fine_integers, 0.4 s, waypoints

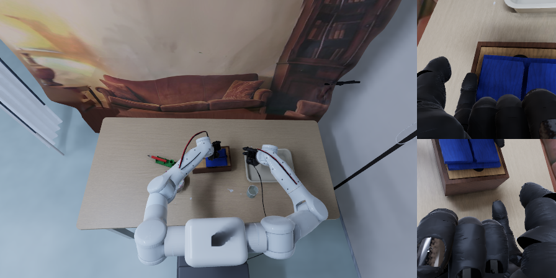R 511 -204 177, 82 51 -24, 20 13 97, 32, tips 5 -129 190, 5 -169 193, -6 -135 119, 4 -134 105, 26 -135 103. L 592 -69 120, 81 -54 -24, -20 13 -97, 31, tips 13 133 192, 18 174 190, -2 143 106, 14 142 90, 39 133 86. Camera -103 27 1410, 50 -2 -87, -4 -100 0
51098,-20434,17741,10157,18282,14283,3250,478,-12892,19006,489,-16851,19293,-552,-13548,11875,410,-13447,10493,2559,-13518,10274,59161,-6882,12035,-9849,18498,-14510,3107,1347,13315,19199,1763,17392,18951,-155,14264,10585,1412,14243,9002,3942,13322,8589

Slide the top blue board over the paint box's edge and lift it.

51113,-20445,17769,10167,18284,14277,3510,491,-12902,18998,509,-16807,19267,-557,-13551,11871,410,-13447,10493,2559,-13518,10273,56069,-7032,11990,-9843,18541,-14508,3370,1371,13353,19174,1785,17347,18924,-155,14264,10585,1411,14244,9002,3941,13322,8589
